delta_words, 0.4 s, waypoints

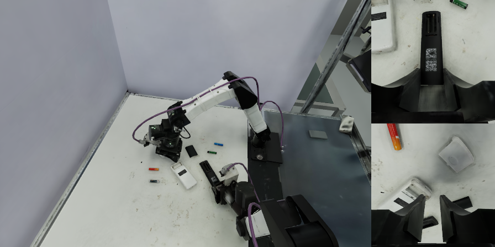R -41 782 532, -20 98 4, 10 -2 99, 24. L 140 808 406, -38 38 84, 91 -1 41, 40. Camera 826, 1 73 68, 100 -1 0

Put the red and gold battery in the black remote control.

R left 83 up 18 near 32 tipnear 1 ccw 3 tipleft 9 open 1 L right 1 down 24 near 18 tipnear 6 ccw 1 tipright 1 close 21
